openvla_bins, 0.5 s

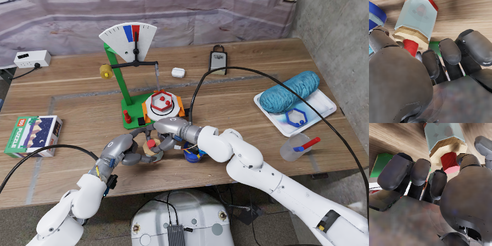R -115 76 759, -49 60 63, 35 80 -49, 24, tips -43 -148 235, -43 -183 236, -14 -136 142, 7 -136 145, 23 -141 130. L -128 87 769, 63 18 76, -34 -81 48, 91, tips -48 114 231, -50 222 232, -12 139 144, 10 141 147, 28 145 133. Camera 788, 0 -50 -86

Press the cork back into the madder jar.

128 132 135 128 128 128 0 128 128 128 128 128 128 128 128 128 128 128 128 128 128 128 128 128 128 128 128 128 251 128 128 128 128 128 128 128 128 128 128 128 128 128 128 128
